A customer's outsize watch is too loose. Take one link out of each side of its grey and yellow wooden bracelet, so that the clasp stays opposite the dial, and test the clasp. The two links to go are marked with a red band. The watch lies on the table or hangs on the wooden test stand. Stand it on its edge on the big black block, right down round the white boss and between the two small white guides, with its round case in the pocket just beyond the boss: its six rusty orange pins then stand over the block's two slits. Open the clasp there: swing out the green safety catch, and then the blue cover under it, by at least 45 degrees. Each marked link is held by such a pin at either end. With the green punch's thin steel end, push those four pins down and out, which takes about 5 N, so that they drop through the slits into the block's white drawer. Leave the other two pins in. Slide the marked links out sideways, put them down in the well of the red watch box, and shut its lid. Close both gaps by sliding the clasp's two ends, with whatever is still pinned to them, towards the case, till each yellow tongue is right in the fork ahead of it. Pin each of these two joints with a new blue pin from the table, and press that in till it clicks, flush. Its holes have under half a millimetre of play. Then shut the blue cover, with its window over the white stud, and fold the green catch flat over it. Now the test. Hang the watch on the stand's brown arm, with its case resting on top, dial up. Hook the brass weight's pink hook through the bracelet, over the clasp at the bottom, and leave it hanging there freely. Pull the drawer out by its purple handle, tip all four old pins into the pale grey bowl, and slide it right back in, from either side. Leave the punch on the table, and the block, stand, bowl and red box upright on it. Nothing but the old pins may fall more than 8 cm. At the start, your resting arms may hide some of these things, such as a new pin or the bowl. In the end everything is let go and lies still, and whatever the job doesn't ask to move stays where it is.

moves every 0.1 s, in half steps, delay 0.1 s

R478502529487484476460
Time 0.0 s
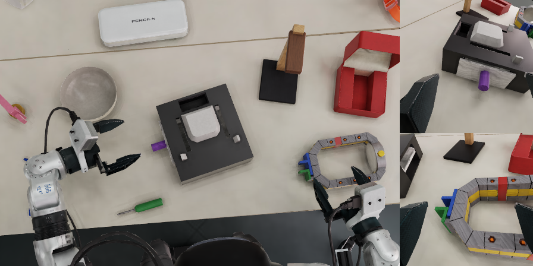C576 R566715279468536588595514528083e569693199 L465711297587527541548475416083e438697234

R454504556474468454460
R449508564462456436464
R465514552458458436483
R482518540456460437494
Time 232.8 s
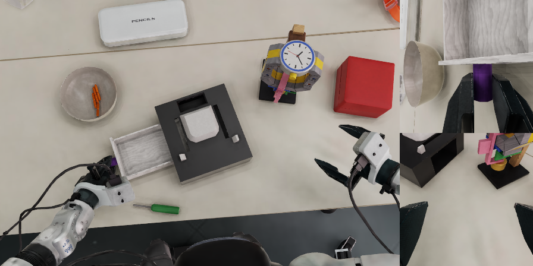C576 R562708293430546555563501578082e585655239 L456728291528559576524573436016e427672226

L578500531
L577500529
L575500529499498506490
L554504522499498508490
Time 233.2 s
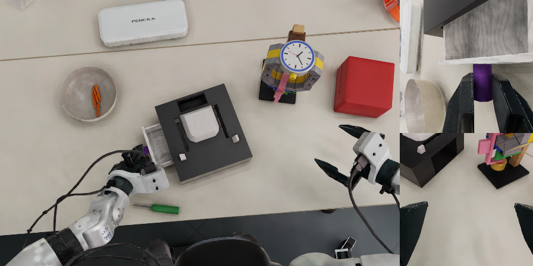C576 R562708293430546555563501578082e585655239 L473727297528558576524572436016e430682233

L535506513497498508490
L513504506499498506490
L508500503
L502500500
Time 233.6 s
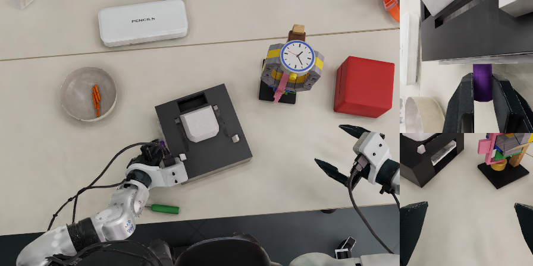C576 R562708293430546555563501578082e585655239 L477728298526560576523572435016e433687238

hold
hold
L500500500500500500517
L500500500500500500517
L500500500500502500513
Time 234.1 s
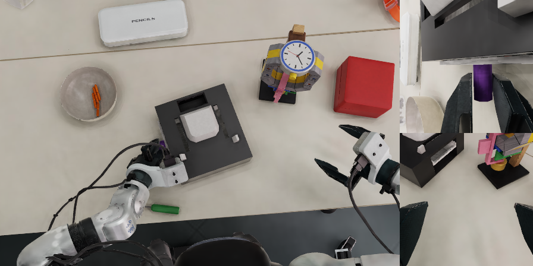C576 R562708293430546555563501578082e585655239 L477728298526560576523573435030e433687238

hold
L493484481
L485470464
L482452441
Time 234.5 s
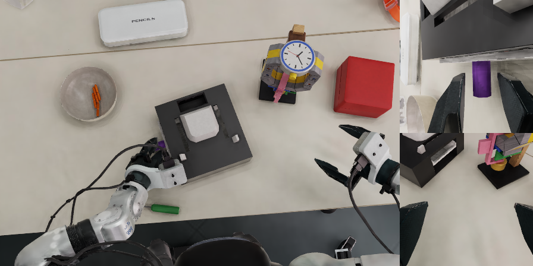C576 R562708293430546555563501578082e585655239 L475726295526560576521573435031e431684235

L483442433
L492458453
L505478478
L506494497
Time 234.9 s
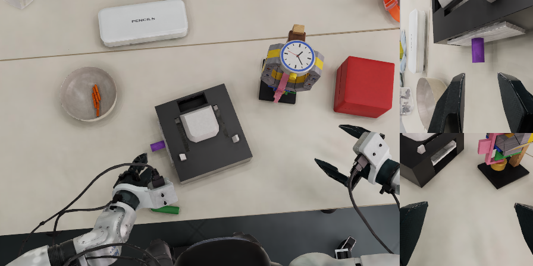C576 R562708293430546555563501578082e585655239 L473719287527559576522573435031e428678229

hold
hold
hold
hold
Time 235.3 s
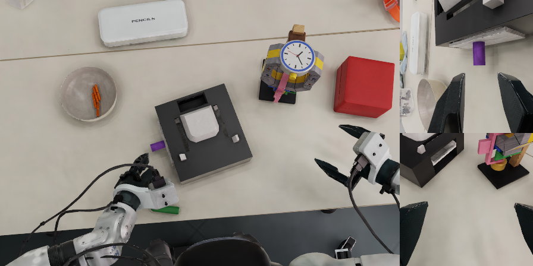C576 R562708293430546555563501578082e585655239 L473719287527559576522573435031e428678229

hold
hold
hold
hold
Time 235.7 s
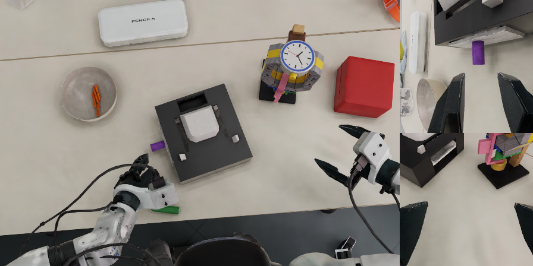C576 R562708293430546555563501578082e585655239 L473719287526560576522573435031e428677229

hold
hold
hold
hold
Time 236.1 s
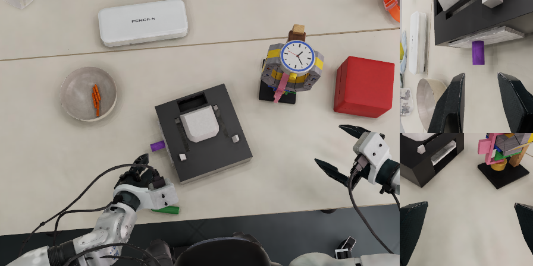C576 R562708293430546555563501578082e585655239 L473719287526560576522573435031e428677229

hold
hold
hold
hold
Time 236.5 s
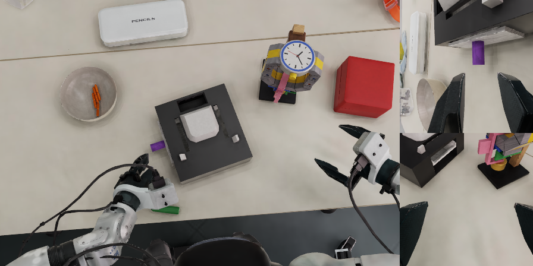C576 R562708293430546555563501578082e585655239 L473719287526560576522573435031e428677229

done
